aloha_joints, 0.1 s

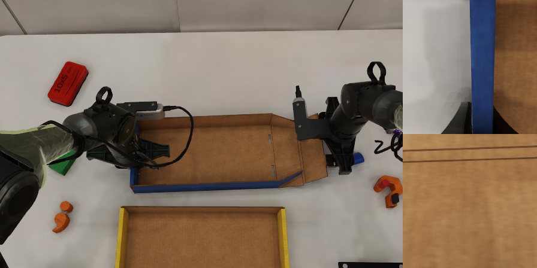R joints 7 111 -57 -1 38 -85, 319 -268 21, -1 0 -100, 100 4 -1, 70. L joints -29 113 -57 0 38 -30, 285 150 23, 2 1 -100, 3 -100 -1, 8. Camera -9 -11 857, 40 2 -92, 0 -100 -2
[-0.508, 1.974, -0.998, 0.002, 0.664, -0.525, 0.08, 0.125, 1.945, -0.996, -0.014, 0.658, -1.481, 0.70]

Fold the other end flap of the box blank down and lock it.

[-0.511, 2.000, -0.989, 0.015, 0.656, -0.531, 0.00, 0.131, 1.943, -0.975, -0.022, 0.632, -1.467, 0.70]
